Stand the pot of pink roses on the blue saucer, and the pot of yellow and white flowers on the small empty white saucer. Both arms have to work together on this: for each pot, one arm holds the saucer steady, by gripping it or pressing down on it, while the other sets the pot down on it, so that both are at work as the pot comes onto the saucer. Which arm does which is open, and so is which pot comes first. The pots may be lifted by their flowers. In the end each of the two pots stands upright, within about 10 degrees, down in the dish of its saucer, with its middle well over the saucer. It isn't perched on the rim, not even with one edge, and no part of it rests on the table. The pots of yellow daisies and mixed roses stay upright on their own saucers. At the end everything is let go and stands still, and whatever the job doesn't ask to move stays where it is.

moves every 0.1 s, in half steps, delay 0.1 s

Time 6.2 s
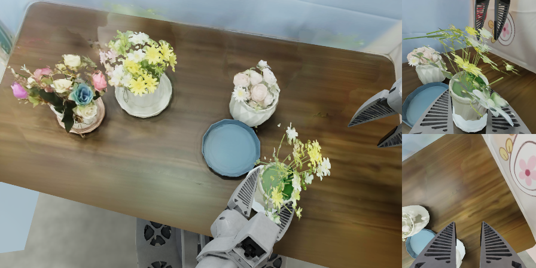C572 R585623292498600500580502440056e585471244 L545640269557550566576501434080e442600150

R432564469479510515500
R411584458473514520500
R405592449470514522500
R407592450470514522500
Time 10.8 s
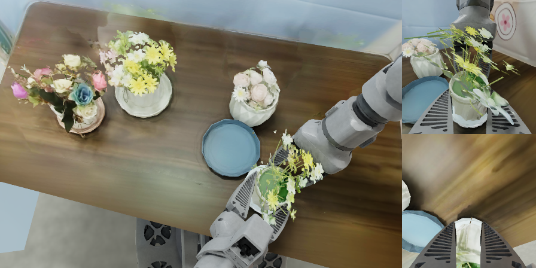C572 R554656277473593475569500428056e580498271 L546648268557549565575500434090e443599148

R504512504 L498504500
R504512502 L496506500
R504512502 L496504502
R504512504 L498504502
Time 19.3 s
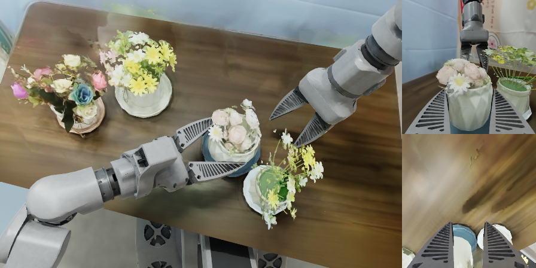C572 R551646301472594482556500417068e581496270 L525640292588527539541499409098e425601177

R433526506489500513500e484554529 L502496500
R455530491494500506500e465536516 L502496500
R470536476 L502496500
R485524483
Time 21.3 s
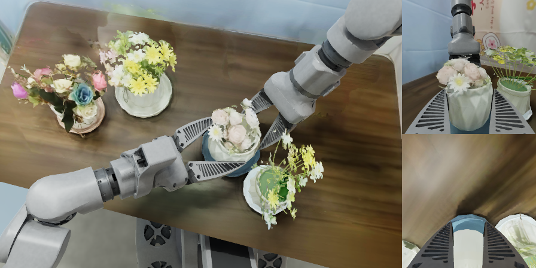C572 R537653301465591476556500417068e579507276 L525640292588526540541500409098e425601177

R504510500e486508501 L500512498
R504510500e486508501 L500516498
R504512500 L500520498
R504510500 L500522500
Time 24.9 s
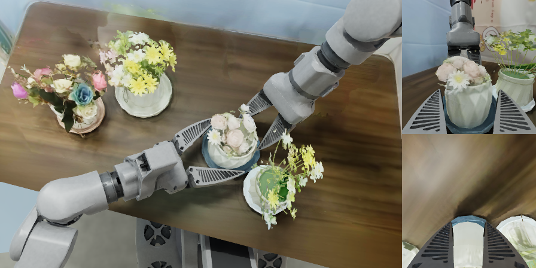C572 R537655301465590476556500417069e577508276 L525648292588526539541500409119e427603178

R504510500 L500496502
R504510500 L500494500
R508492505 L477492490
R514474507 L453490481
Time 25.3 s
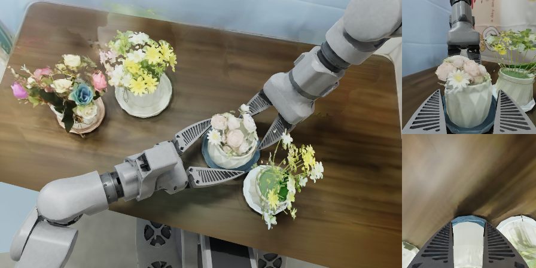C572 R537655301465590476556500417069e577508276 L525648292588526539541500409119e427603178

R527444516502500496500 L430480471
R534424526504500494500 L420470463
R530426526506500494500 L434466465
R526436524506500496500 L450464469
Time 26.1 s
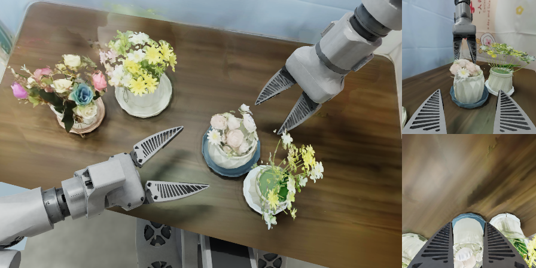C572 R544639306469593479556500417069e579497270 L505641283588526539541500409119e419592169

R502496500 L500494502
R502496498 L500494502
L500492502
L500492502
L500492502
L500492502
L500492502
L500494502
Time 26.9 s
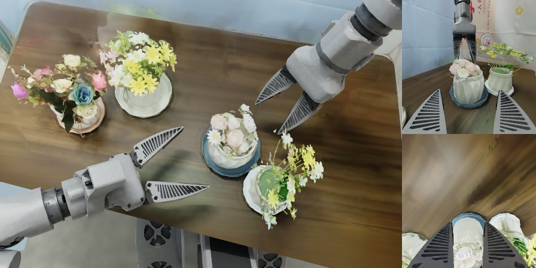C572 R544639306469593479556500417069e579497270 L505640283588526539541500409119e419591169

L500496502
hold
hold
hold
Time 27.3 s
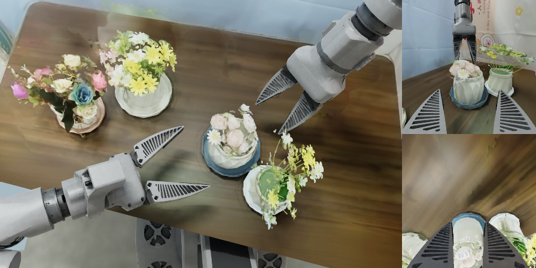C572 R544638306469593479556500417069e579496270 L505640283588526539541500409119e419591169

hold
hold
hold
hold
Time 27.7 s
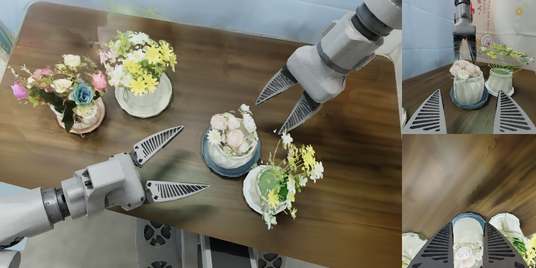C572 R544638306469593479556500417069e579496270 L505640283588526539541500409119e419591169

hold
hold
hold
hold
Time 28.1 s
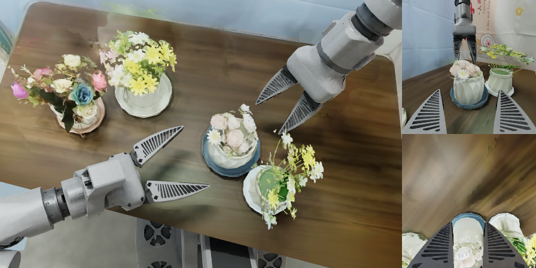C572 R544638306469593479556500417069e579496270 L505640283588526539541500409119e419591169

hold
hold
hold
hold
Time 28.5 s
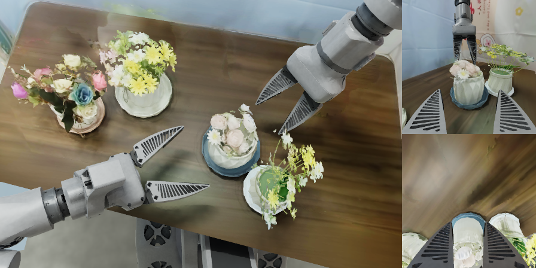C572 R544638306469593479556500417069e579496270 L505640283588526539541500409119e419591169

done
